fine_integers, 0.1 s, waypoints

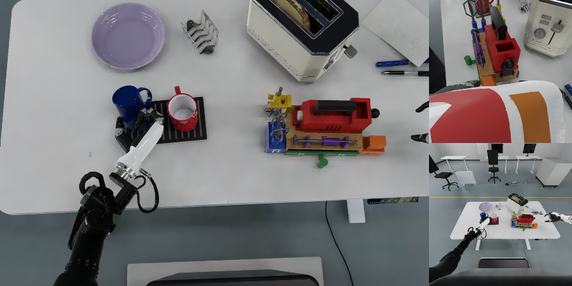R 445 -417 165, 25 76 -59, 95 -31 0, 55, tips -52 96 198, -57 168 213, -55 106 159, -75 108 152, -96 111 146. L 528 221 48, 79 32 -52, 40 -92 3, 69, tips 33 93 188, 36 191 197, 42 129 142, 58 138 132, 77 146 123. Camera 166 35 1075, 26 -1 -97, -3 -100 0
44484,-41664,16510,-19552,-14113,-9867,5490,-5196,9638,19804,-5707,16825,21280,-5458,10640,15874,-7507,10781,15179,-9553,11128,14585,52765,22059,4813,-25423,-5462,-14324,6919,3253,9253,18824,3573,19100,19669,4231,12892,14202,5756,13796,13204,7704,14567,12296

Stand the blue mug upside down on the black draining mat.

44496,-41621,16429,-19445,-14226,-9855,5956,-5184,9729,19790,-5711,16725,21292,-5457,10640,15873,-7506,10781,15179,-9553,11128,14585,52128,22078,3551,-25597,-5323,-13901,6772,3237,9136,18808,3541,19219,19650,4231,12892,14202,5750,13794,13193,7704,14567,12296
